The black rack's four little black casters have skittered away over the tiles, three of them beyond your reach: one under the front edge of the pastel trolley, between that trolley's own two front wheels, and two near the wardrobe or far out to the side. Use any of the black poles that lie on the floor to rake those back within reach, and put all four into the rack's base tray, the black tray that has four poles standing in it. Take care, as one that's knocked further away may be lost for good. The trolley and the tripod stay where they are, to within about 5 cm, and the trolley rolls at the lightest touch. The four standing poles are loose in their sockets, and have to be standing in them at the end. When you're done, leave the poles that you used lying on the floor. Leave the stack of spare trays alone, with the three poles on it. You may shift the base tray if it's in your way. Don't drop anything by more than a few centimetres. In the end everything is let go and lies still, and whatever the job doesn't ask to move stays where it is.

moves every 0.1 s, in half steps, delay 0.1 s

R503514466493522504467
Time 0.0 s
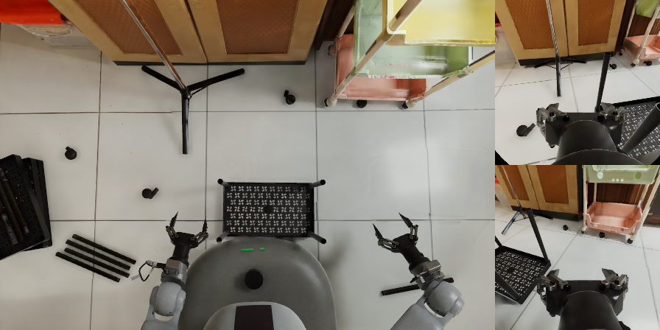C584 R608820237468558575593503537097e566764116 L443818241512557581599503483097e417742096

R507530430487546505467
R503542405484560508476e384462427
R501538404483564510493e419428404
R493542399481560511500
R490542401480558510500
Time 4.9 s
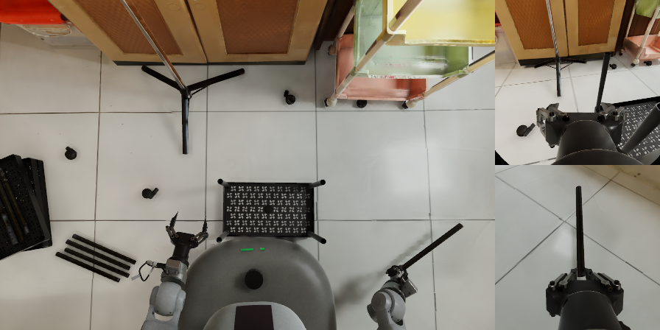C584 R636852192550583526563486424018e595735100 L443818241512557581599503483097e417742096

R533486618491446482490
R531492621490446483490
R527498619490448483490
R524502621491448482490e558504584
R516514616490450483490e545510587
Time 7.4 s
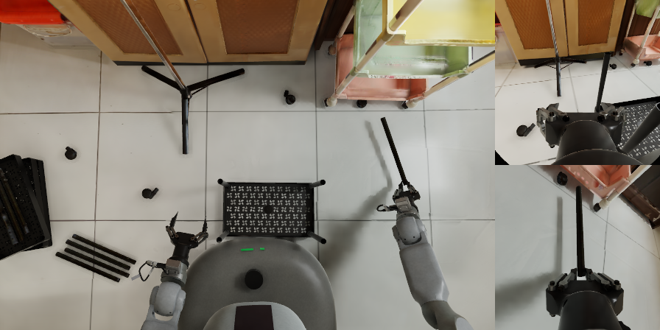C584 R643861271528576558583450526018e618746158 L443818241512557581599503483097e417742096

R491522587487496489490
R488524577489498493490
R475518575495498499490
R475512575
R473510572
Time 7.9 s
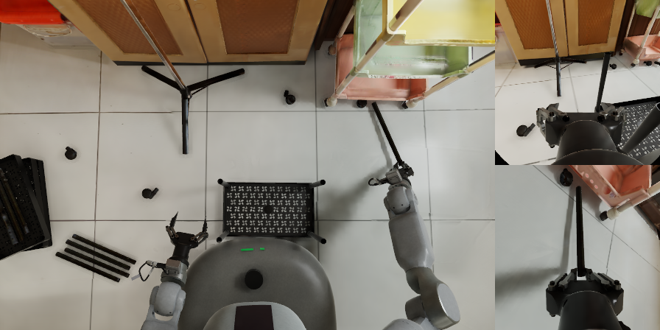C584 R640865291532579553578447533018e610752178 L443818241512557581599503483097e417742096

R472508573
R473506575
R476508573
R498506559500480500490
R519506543499462498490
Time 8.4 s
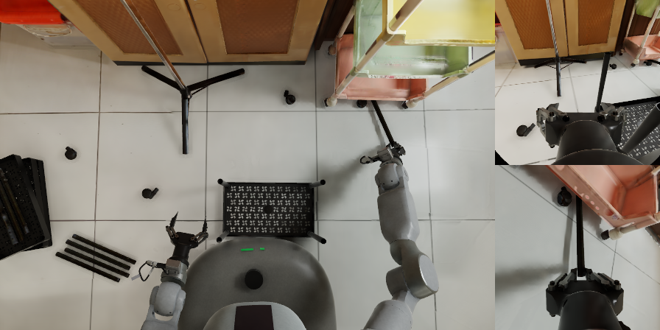C584 R633866311529579554577447535018e600754196 L443818241512557581599503483097e417742096

R543506505498460492490
R533502489501458490490
R515502470504456488490
R511498461506458487490
R502498457509456488490
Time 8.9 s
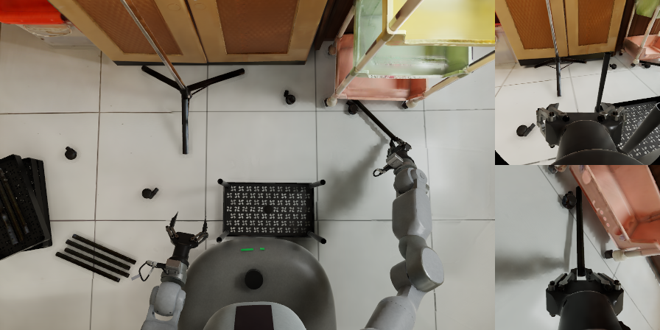C584 R636866313511576564555441560018e602750199 L443818241512557581599503483097e417742096

R497494464511456487490
R489496458512458486490
R477498453513458487490
R468500440514460489490
R469496432515462491490e523500449
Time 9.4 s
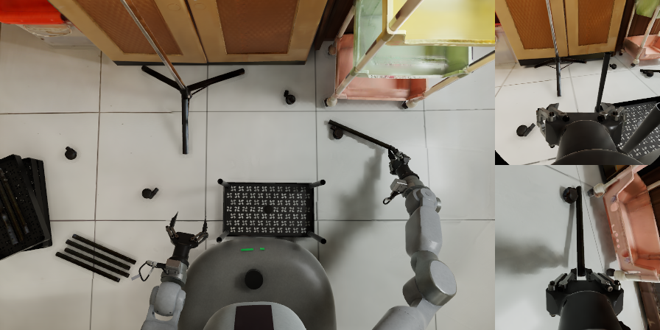C584 R631864303491567574521429567018e609749190 L443818241512557581599503483097e417742096

R472498430514466492490e517500455
R483492445516474495490
R491494470508486498490
R506506483
R506498499
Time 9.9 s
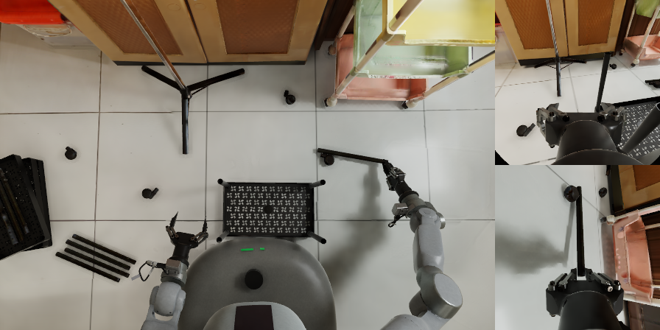C584 R624864290477560577503421562018e613749182 L443818241512557581599503483097e417742096

R503498501
R503498501
R504498500
R504498500
hold
hold
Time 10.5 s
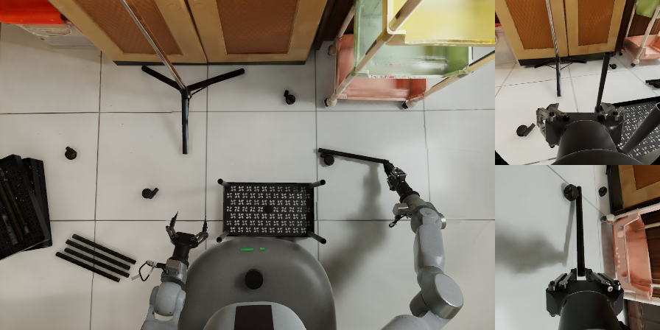C584 R625864290477560577503421562018e614748181 L443818241512557581599503483097e417742096

hold
R501464509
R501428518
R474410534498508504490
R439416542492518507490
R388434546489522513490
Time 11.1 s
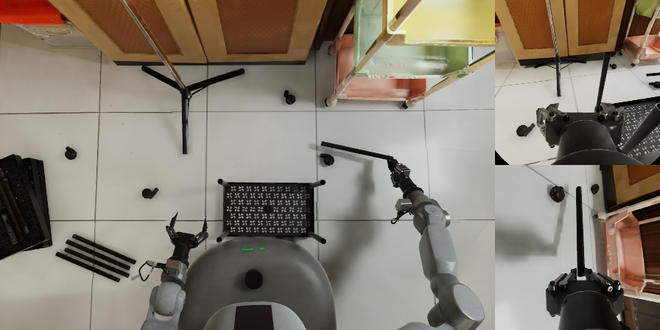C584 R624853294482562576507424564018e621741177 L443818241512557581599503483097e417742096

R373450548487526517490
R367468554485528518490
R370476564485532518490e457556526
R376494577484536519490e428576548
R382512587485538521490
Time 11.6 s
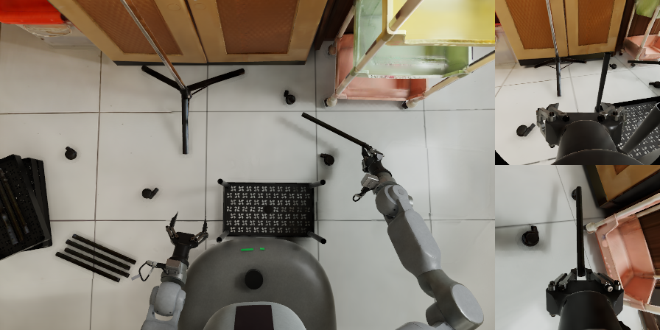C584 R597846306495572569535437569018e618743179 L443818241512557581599503483097e417742096

R400530593485538521490
R414546586482538520490
R436542569484530516490
R448534552488524512490
R478522525493514504490
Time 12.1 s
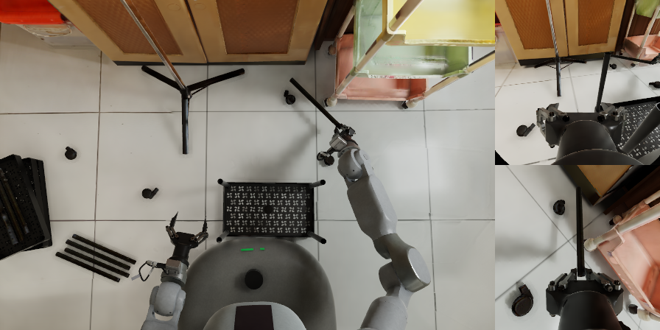C584 R577853325503581558564453561018e595756199 L443818241512557581599503483097e417742096

R489508509
R503504501
hold
hold
hold
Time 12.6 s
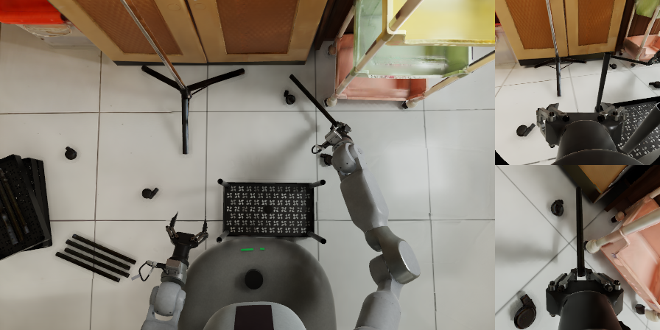C584 R575855327504583556567456560018e589757204 L443818241512557581599503483097e417742096

hold
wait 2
R490530499493500500490
R479560501487502501490
R478554506488484500490
R488536512493464497490
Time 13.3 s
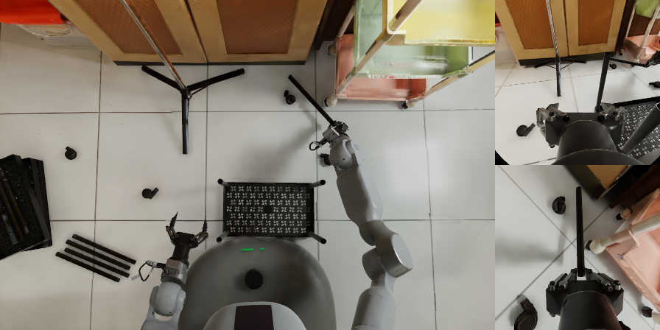C584 R572861329503585553566459563018e585756208 L443818241512557581599503483097e417742096

R506516506499458494490
R501510495501456495490
R497508488504454495490
R500504488505454492490
R500504484506454494490
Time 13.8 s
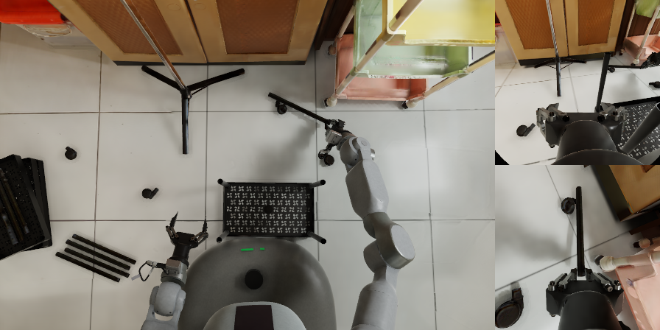C584 R569864330484584552535455582018e585752214 L443818241512557581599503483097e417742096

R496504481507454496490
R502508468506456494490
R501506462507456496490
R502504445510454497490
R508504432511456496490
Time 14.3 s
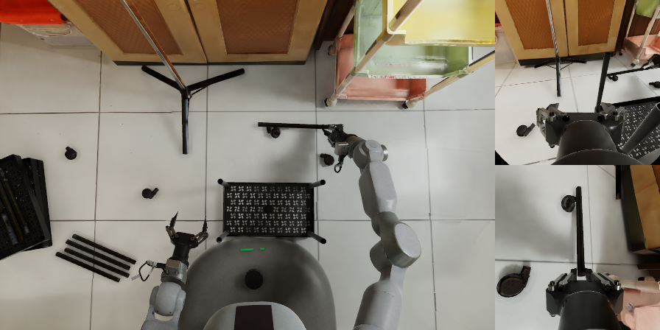C584 R565863324464580548497448585018e589749214 L443818241512557581599503483097e417742096

R510506427508460498490
R508504432507464500490e533500469
R508502463504482500490e516504481
R508504486
hold
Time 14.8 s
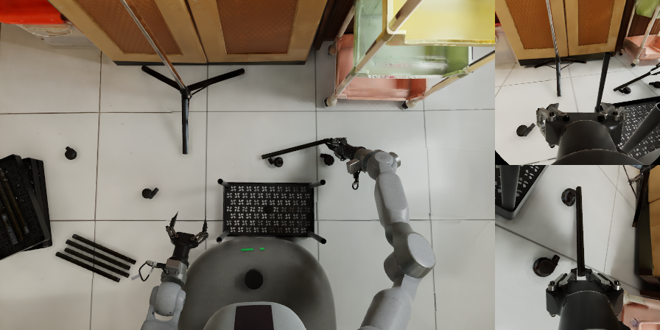C584 R567864311453578542474443577018e597749208 L443818241512557581599503483097e417742096

hold
hold
R496464505
R496430512
R479430512490518506490
R467452503477536512490
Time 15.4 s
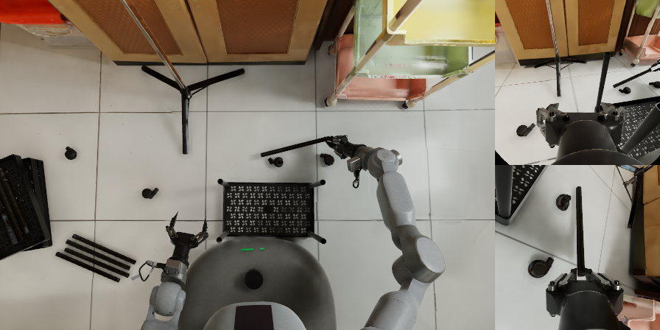C584 R566856312454579542477444580018e601747206 L443818241512557581599503483097e417742096

R448482491470540516490
R449502489470544516490
R448514487469546514490
R446516484467546515490
R446512488468546517490
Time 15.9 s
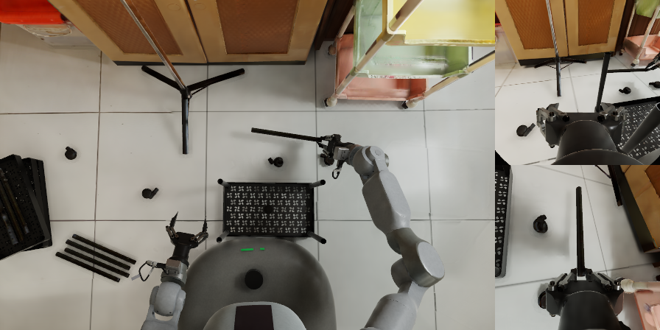C584 R557855310461585537519468593018e600749203 L443818241512557581599503483097e417742096

R448514487468546517490e456534501
R448528487469544514490e445536505
R449540489470546516490
R464562491481528511490
R484580493491510505490
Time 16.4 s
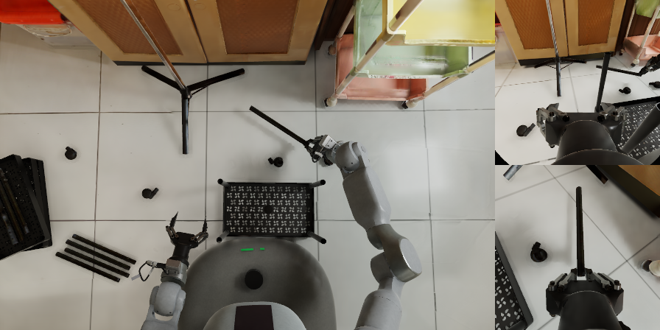C584 R545862308463588529557497582018e589756206 L443818241512557581599503483097e417742096

R499568494
R500548496
R501524497
R501510497
hold
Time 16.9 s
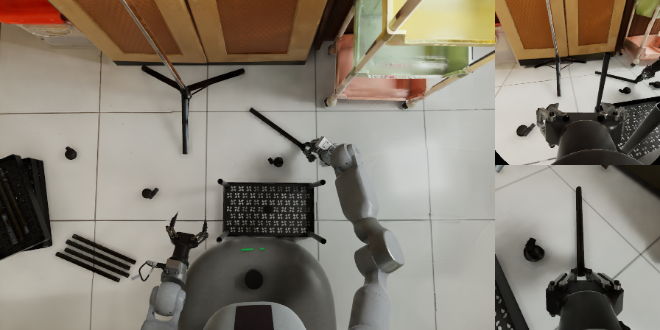C584 R544873307462589527559500581018e580758210 L443818241512557581599503483097e417742096

hold
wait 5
R500498500502500499540
R500496500502500499540
R504466495500500500540
R508436493500500500529
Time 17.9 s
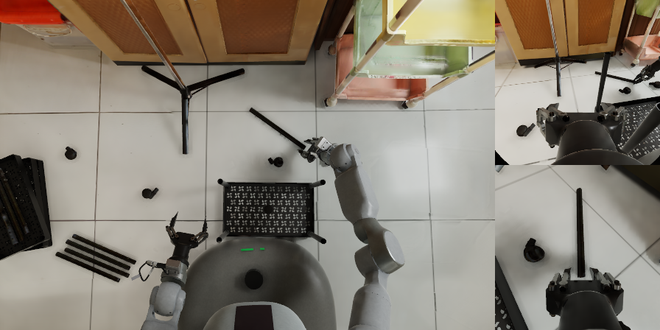C584 R544872307463589527559500581049e581757209 L443818241512557581599503483097e417742096

R501412495501488497516
R491404489501476495508
R478438483502458492500
R468474475500446488500
R465498469498444485500
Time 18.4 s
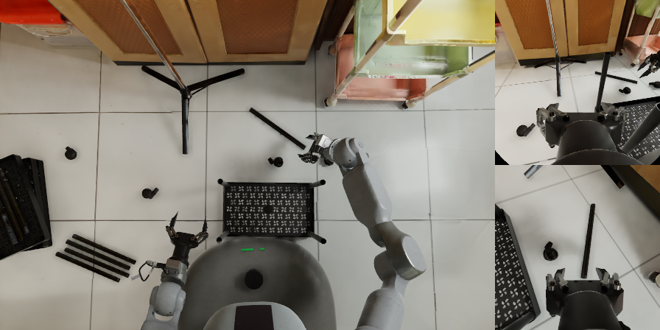C584 R541855303462591519540498592072e591753208 L443818241512557581599503483097e417742096

R461502470498444485500
R458502469499444487500
R459502471499444487500e462490534
R461502470496444486500e458494535
R456500473497446488500
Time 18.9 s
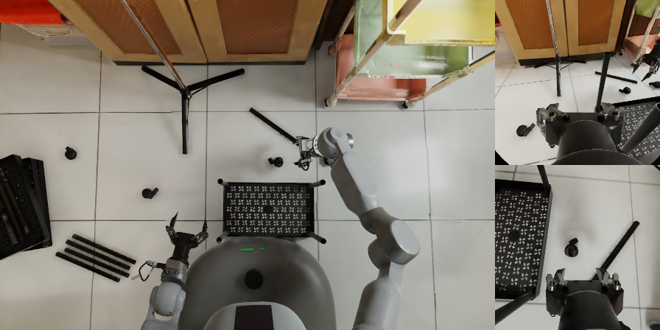C584 R533855296470595499488497599072e586748218 L443818241512557581599503483097e417742096

R463500480499456491500
R474502480498466492500
R488502488500482496500
R493500497
hold
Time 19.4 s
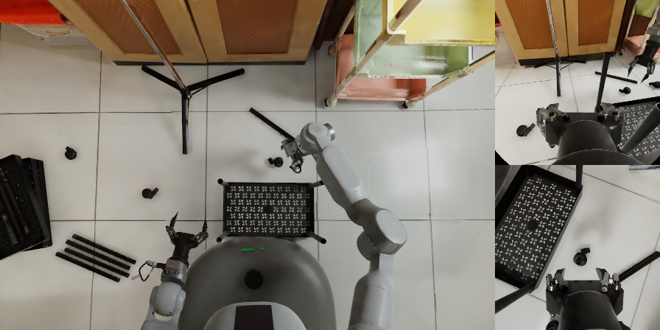C584 R526855292477597491459500591072e578746224 L443818241512557581599503483097e417742096

hold
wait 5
R487530494501496497500
R472558489500490493500
R468568482499490494500
R474562488
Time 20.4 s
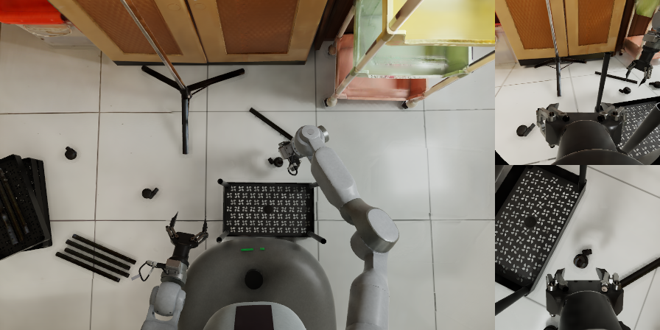C584 R523862291480598491455500589072e573748224 L443818241512557581599503483097e417742096

R489556493
R490554492
R494530494
R497510495
hold
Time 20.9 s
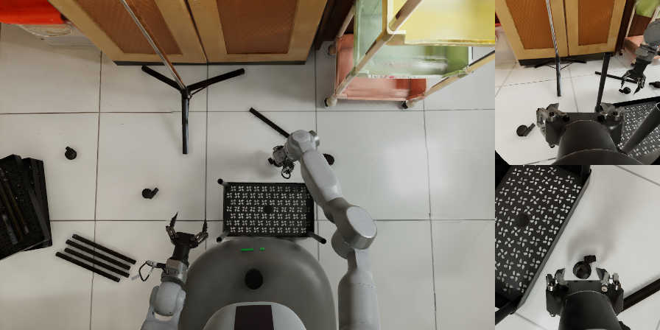C584 R520873289481598490454500589072e562750225 L443818241512557581599503483097e417742096

hold
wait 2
R501500502500500500460
R501500502500500500460
R500500500500500500460
R498500501500500500460
